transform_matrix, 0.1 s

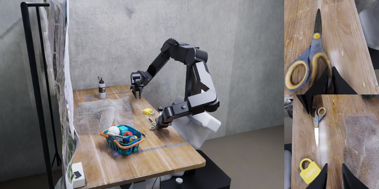R 367 11 151, 10 61 -79, 99 -16 0, 26. L 288 255 17, -7 -70 -71, -100 7 2, 9. Camera 947 1686 824, -32 -88 -34, -94 34 0
right matrix: 0.128 0.987 0.099 0.367 0.776 -0.162 0.610 0.011 0.618 -0.001 -0.786 0.151; gripper: 0.026
left matrix: -0.035 -0.997 -0.067 0.288 -0.710 0.072 -0.700 0.255 0.703 0.023 -0.711 0.017; gripper: 0.009

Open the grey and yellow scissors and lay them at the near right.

right matrix: 0.128 0.987 0.099 0.367 0.776 -0.162 0.610 0.011 0.618 -0.002 -0.786 0.151
left matrix: -0.048 -0.997 -0.064 0.289 -0.707 0.079 -0.702 0.243 0.705 0.011 -0.709 0.043; gripper: 0.000
